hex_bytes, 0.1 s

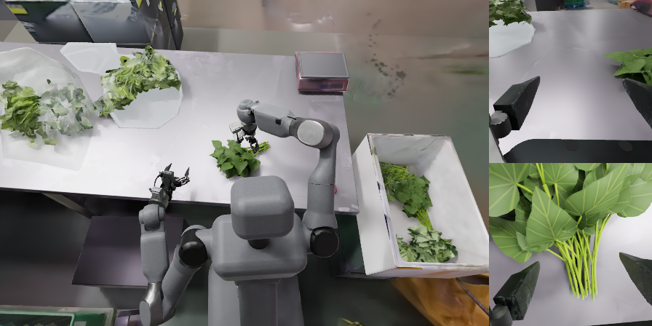R 28 1176 723, 6 100 2, -43 0 90, 87. L -316 1120 582, 20 29 94, 98 1 -21, 88. Camera 1251, 0 88 47, 100 1 0

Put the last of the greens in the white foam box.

7F47F887B80D7E6802010800800800800800800000
